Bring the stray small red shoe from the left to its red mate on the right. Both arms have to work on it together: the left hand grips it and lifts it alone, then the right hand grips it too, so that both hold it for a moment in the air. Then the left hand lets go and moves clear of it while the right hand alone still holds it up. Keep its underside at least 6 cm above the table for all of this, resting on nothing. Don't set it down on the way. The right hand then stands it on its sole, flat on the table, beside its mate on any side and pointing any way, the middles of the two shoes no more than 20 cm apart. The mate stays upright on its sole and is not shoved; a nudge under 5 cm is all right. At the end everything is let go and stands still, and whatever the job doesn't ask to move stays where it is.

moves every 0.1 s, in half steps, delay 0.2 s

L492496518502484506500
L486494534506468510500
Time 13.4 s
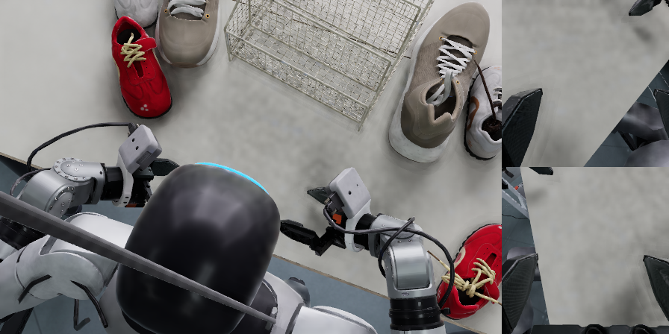C572 R517734304422548541562545565080e555707241 L478732310585551512540451422080e419700267

L479486549510454515500
L475484555512448519500
L474484558510446520500
L472484559510446520500
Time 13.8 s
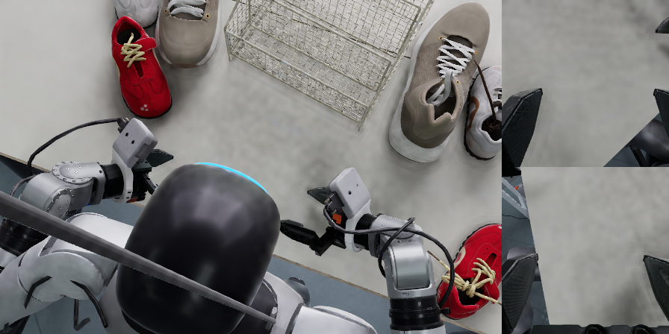C572 R517734304422548541562545565080e555707241 L476731317577556531559458431080e421702266

L470486555509446522500e526530516
L470486553509446522500e527528524
L473486552510446520500
L475488551509446518500
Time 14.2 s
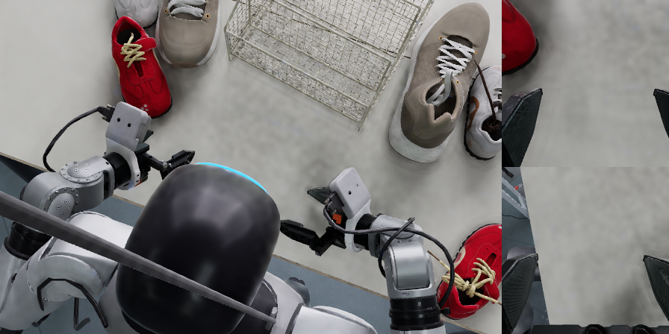C572 R517734304422548541562545565080e555707241 L471728328553561558584471454080e426708267

L474490549508446520500
L473490550508446520500
L472492548506448521500
L470494549506446521500
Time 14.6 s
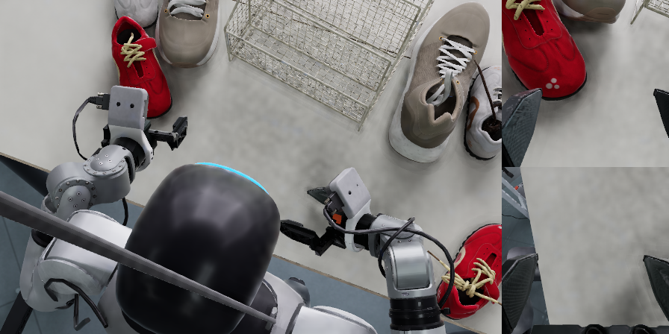C572 R517734304422548541562545565080e555707241 L466725339523560576597484483080e434714274

L472494543506452519500
L476494538507458517500
L482496531506468515500
L486494525505474513500
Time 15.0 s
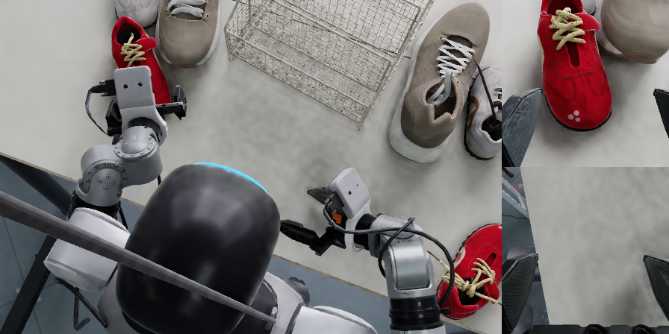C572 R517734304422548541562545565080e555707241 L462723347493558581599494513080e444718282

L493496516503484507500
L499496507501494504500
L503496503
L505494502
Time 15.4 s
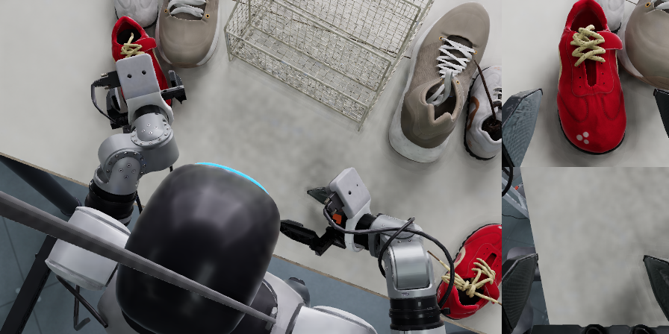C572 R517734304422548541562545565080e555707241 L459723351477555580596500527080e448719285

L507496501
L507496501
L505496502
L503496503
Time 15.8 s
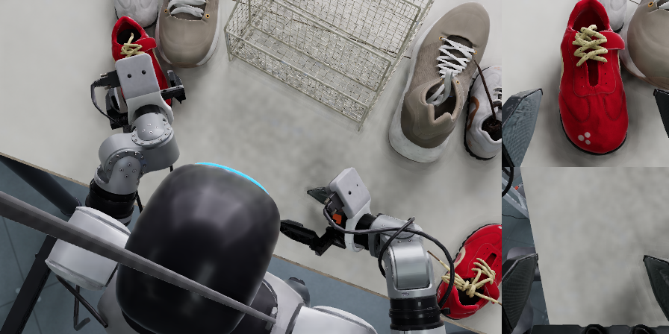C572 R517734304422548541562545565080e555707241 L459723351477555580596500528080e448719286

L503498501
hold
hold
hold
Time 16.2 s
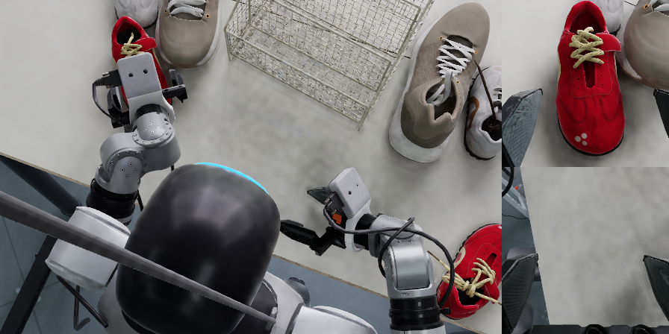C572 R517734304422548541562545565080e555707241 L460723352477555581596500527080e448718286

hold
L493524509500498500500
L487550520500494500500
L481558529501494502500
L482550535
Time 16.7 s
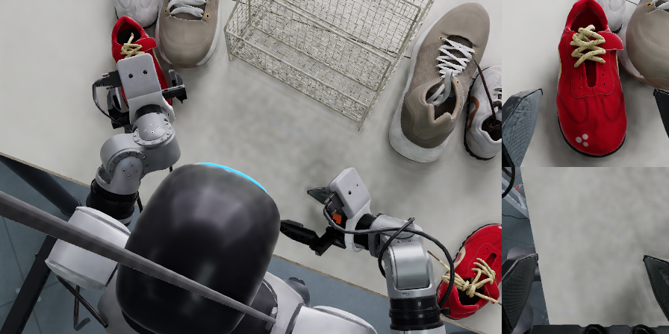C572 R517734304422548541562545565080e555707241 L459725352476555580596500528080e448718285

L484538535
L485530532
L488518524
L490512519
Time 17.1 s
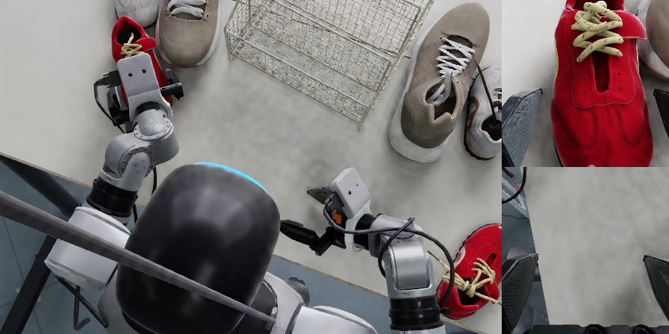C572 R517734304422548541562545565080e555707241 L456734357474555580595501530080e446718285

L494504511500498500475
L497498508502498499475
L495496504502498499481
L495496504502498499481
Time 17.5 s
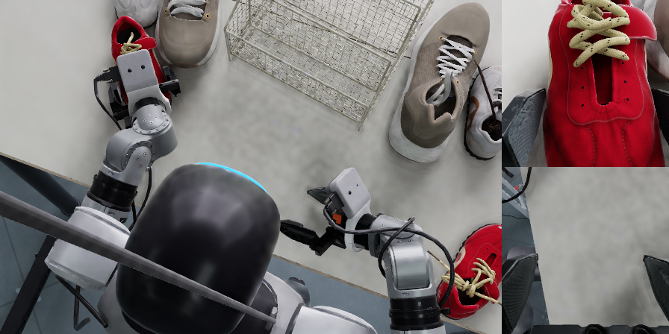C572 R517734304422548541562545565080e555707241 L456737360475555579595501530075e445718285

L497496503502498499481
R506488500503496497500 L496474478502506499490
R511474500506494493500 L499452453500514500490
R518458501510490492500 L513426426502534499490
R520450503512488491500 L527410416504548499490
R524446501514486488500 L537418421504558499490
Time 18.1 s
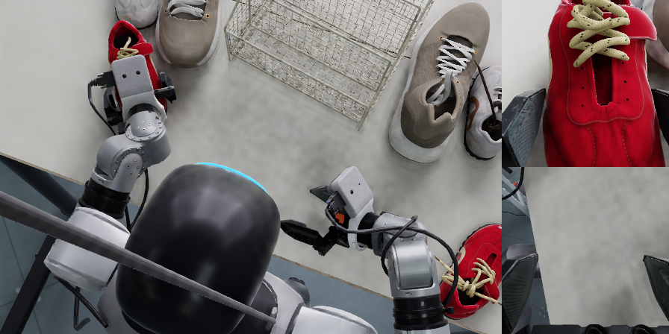C572 R518731304423550540561542567080e556706242 L455733355479556580597501525075e442717283

R526442500514486488500 L546432432503564497490
R527440502516484487500 L548454447501564497490
R527440502516484487500 L549466455499564498490
R527444502516486487500 L550476463499562498490
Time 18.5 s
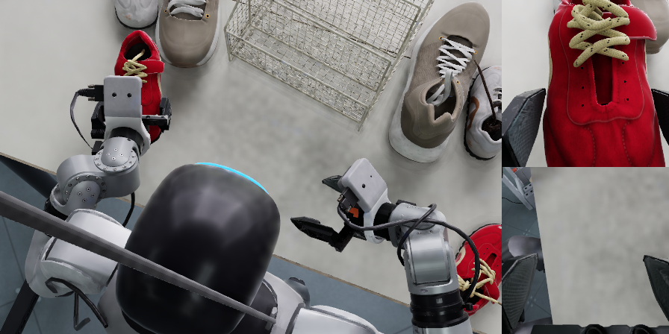C572 R523722304423552537558532575080e561701243 L459720342506555584600501492075e433713278

R527448502514486488500 L551480465499562498490
R527452504514488488500 L555482465501562497490
R527454504513490488500 L555482465504564499490e460454501
R526458505513492490500 L555486465504562500490e464456506
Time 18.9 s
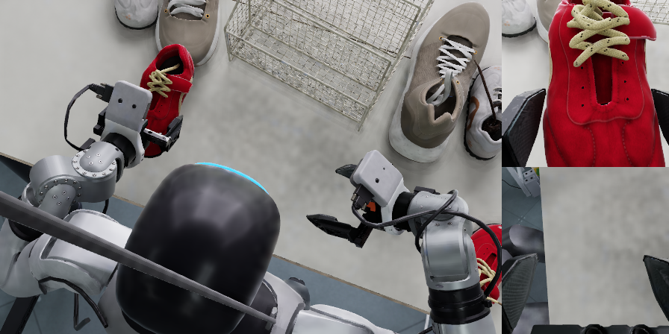C572 R527714304424556534552520583080e564695245 L468716336537556574590499456075e425707277

R524460506513492490500 L556484469506562500490
R524466506512492491500 L563486468503562497490
R525468507512494491500 L555492471502560499490
R522472506510496492500 L552498475499558498490
